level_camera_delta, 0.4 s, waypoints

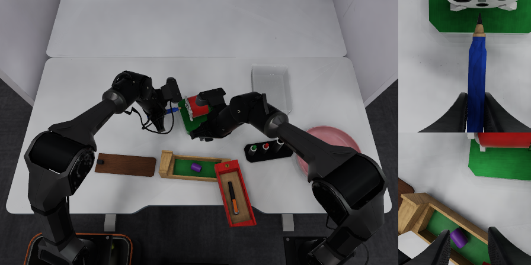R 23 739 325, -38 92 10, 85 31 42, 34. L -124 781 416, 13 98 17, 31 12 -94, 13. Camera 876, 0 91 41, 100 0 0

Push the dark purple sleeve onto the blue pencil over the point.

R477547450520442482499 L500500500500500500487
